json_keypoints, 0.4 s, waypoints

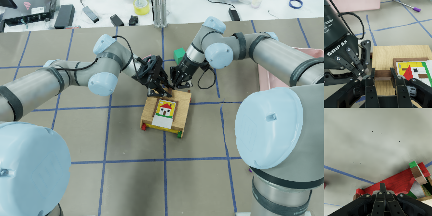R 609 -46 35, -33 47 -82, -82 -57 0, 0. L 571 -29 88, -18 -68 -71, -96 27 -1, 33. Camera 177 -20 801, 41 3 -91, -2 -100 -4
{"right": {"points": [648.6, -103.2, 133.5, 617.6, -40.6, 35.4, 601.1, -52.0, 35.4]}, "left": {"points": [592.9, 52.0, 173.5, 545.4, -22.4, 88.0, 596.4, -36.5, 88.3]}}

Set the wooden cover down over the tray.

{"right": {"points": [648.8, -103.2, 133.6, 617.7, -40.8, 35.5, 601.3, -52.2, 35.5]}, "left": {"points": [598.2, 50.9, 173.5, 566.7, -27.8, 88.1, 586.0, -33.2, 88.3]}}
